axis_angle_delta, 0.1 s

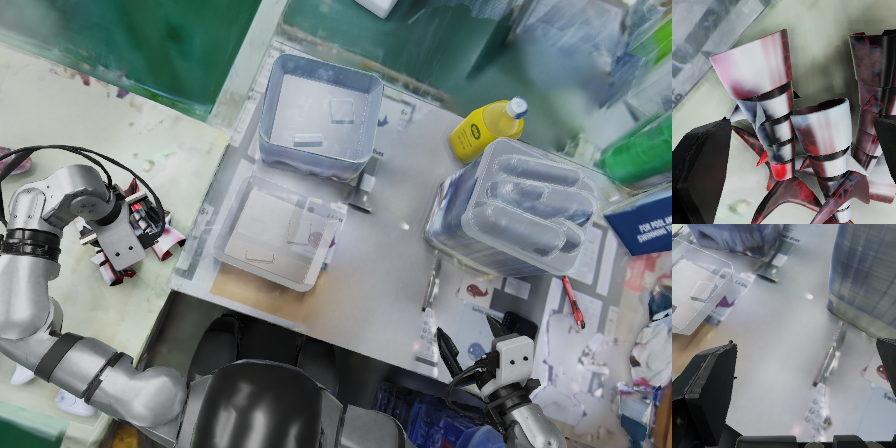R 167 -280 212, 74 33 -59, 37 -93 -5, 80. L 232 271 75, -15 -16 -98, -63 78 -3, 80. Camera 151 30 843, 21 -13 -97, 16 -97 16

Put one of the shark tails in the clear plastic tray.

left position: -1.2 2.5 0.2; rotation: 0.81 0.22 -0.54 7.2
